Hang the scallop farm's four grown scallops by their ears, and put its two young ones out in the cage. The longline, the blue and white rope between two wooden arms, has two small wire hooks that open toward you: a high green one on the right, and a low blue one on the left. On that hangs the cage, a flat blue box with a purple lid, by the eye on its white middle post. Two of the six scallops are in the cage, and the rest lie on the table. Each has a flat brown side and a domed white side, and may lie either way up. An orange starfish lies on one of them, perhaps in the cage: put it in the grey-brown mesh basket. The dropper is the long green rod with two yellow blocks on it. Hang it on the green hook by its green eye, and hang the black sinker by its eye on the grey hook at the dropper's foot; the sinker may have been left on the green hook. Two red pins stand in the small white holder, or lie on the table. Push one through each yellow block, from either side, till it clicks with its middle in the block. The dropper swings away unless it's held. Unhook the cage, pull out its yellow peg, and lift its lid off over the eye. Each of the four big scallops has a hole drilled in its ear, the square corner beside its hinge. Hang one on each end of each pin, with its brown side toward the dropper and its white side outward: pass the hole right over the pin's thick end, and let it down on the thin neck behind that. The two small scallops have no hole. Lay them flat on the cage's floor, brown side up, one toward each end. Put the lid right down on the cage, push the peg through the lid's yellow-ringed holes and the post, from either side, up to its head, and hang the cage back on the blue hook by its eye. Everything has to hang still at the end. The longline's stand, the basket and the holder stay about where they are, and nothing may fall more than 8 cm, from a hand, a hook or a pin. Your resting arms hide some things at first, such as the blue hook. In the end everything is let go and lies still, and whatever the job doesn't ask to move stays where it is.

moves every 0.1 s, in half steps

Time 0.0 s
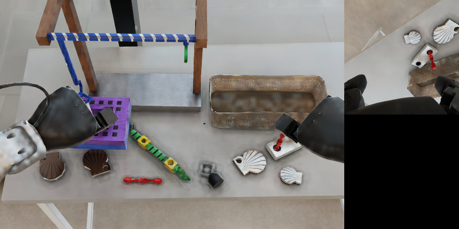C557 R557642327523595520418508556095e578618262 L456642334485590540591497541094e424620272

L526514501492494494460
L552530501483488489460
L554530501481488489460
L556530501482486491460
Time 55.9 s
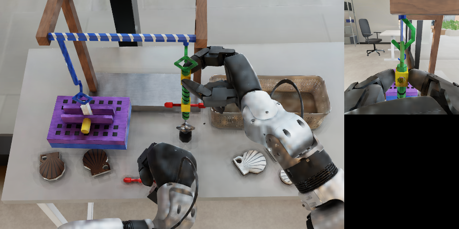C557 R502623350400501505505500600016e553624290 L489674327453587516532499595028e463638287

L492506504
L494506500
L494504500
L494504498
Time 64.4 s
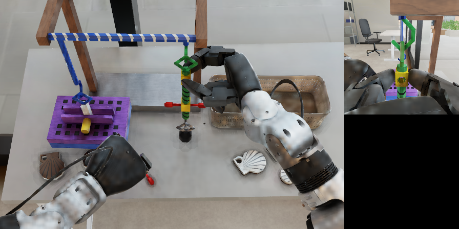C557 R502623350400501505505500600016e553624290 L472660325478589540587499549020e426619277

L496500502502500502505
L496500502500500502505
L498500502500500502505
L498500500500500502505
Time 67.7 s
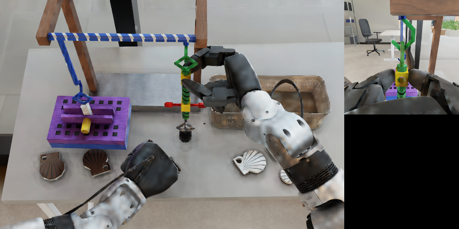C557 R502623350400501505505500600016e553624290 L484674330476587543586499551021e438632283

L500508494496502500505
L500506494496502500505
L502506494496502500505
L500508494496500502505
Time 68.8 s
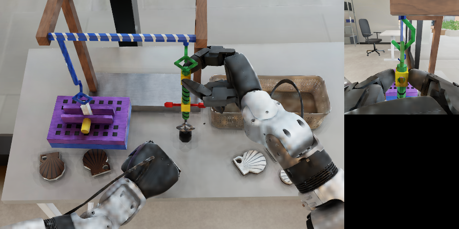C557 R502623350400501505505500600016e553624290 L484674330476587542586499551006e439632283

L498504496
L500504496
L498504496
L498504498
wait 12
L498494500
L498484500
L498474500
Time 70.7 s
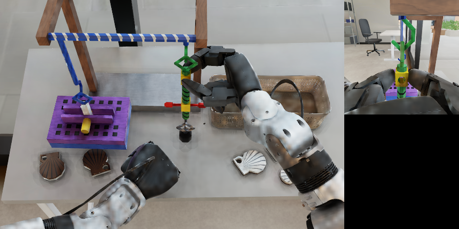C557 R502623350400501505505500600016e553624290 L484674329475588541586501551006e438631283

L500464504
L502466510506498498497
L507468516510498494497
L507472520512498493497
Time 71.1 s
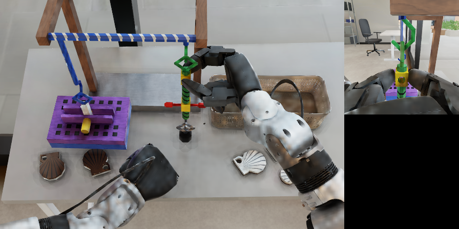C557 R502623350400501505505500600016e553624290 L483674326473589537586506550005e437630283

L507472522514498493497
L507472522514498493497
L507472522514498493497
L507476518510500494497
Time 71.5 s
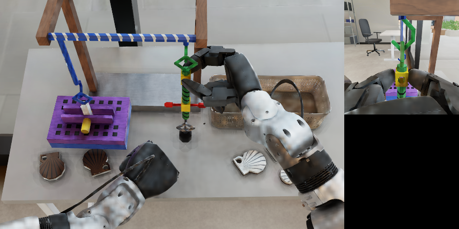C557 R502623350400501505505500600016e553624290 L483672328474588539586503551005e437630283

L505484512506500496497
L502492506
hold
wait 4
L504492498489498489497
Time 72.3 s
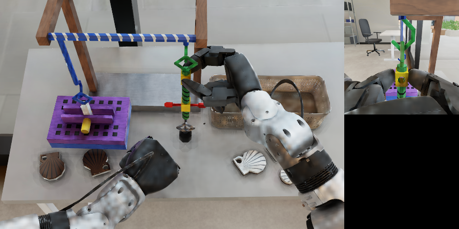C557 R502623350400501505505500600016e553624290 L484670329476588541586500551005e437629284

L508484496481496475497
L512478493474496465497
L514476491472496463497
L513478489470498463497
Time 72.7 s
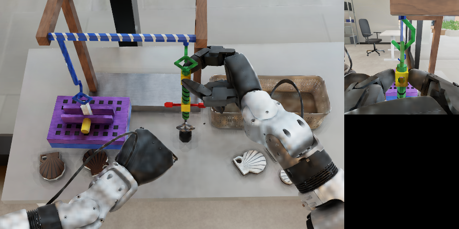C557 R502623350400501505505500600016e553624290 L486666329492596528583491555005e435627283

L513476489470498463497
L513476489470496461497
L513476489470496461497
L514478491470496461497
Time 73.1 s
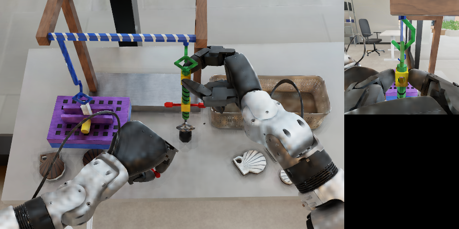C557 R502623350400501505505500600016e553624290 L488662327513598512579483559005e433626282

L512476493470496463497
L510478494470494463497
L508476494470494463497
L504484496481496475497
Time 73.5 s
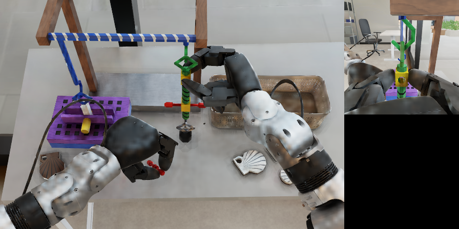C557 R502623350400501505505500600016e553624290 L490658326533594496573477564005e432626281

L500492498489498489497
hold
hold
L498504500
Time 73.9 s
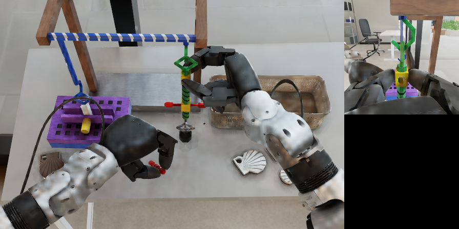C557 R502623350400501505505500600016e553624290 L491657326536593494572476565005e432626281

L498504500
hold
hold
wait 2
L496488500493496486497
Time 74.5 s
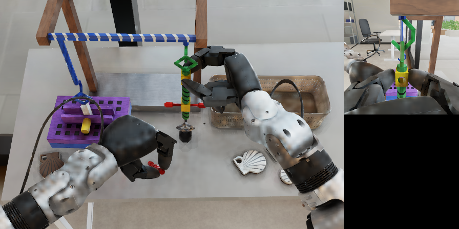C557 R502623350400501505505500600016e553624290 L490657326537593493571476566005e432626281

L492476500487492473497
L488466503482490463497
L488460505482488461497
L488460505480488461497
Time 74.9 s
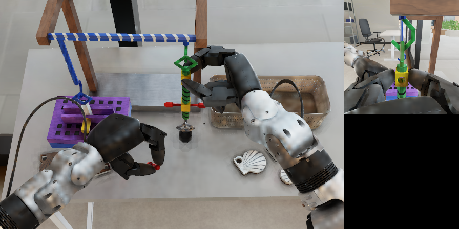C557 R502623350400501505505500600016e553624290 L488652326555582486562471573005e430626278

L488460505480488463497
L488462507480488463498
L488464507480488463498
L488466507480488463498
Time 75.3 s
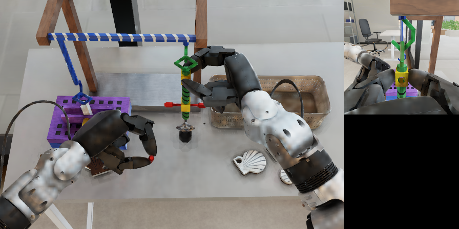C557 R502623350400501505505500600016e553624290 L486646326573566482549468581005e429627276

L490466506478488461498
L492466508478488461498
L492468508478488461498
L492470508478488463498
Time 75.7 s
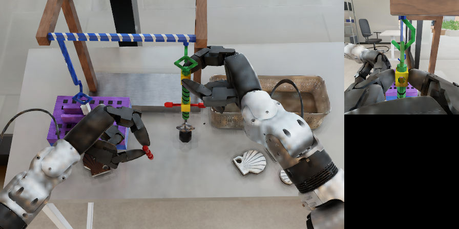C557 R502623350400501505505500600016e553624290 L485642328585548481537470588005e429628274

L492472508476488463498
L493472510474488463498
L493474512474488463498
L495476512474488463498
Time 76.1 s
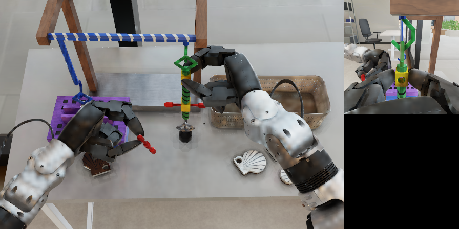C557 R502623350400501505505500600016e553624290 L484637329595526482524476594005e430630273

L495478512474488465498
L495478512474488465498
L495478514474488465498
L497480514474488463498
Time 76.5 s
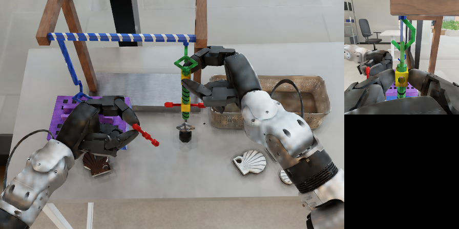C557 R502623350400501505505500600016e553624290 L483632332599500489511487599005e431632273

L497482514474488463498
L497484514474488463498
L497484516474488465498
L497486518474488465498
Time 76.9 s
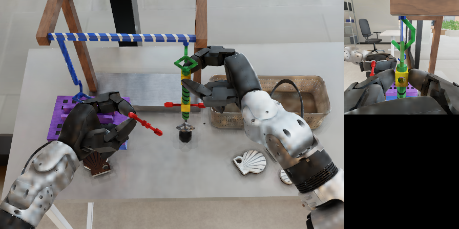C557 R502623350400501505505500600016e553624290 L482629335597478499502500600005e433634272

L499486518474490465498
L499488518474490465498
L501488518474490465498
L501490520474490463498
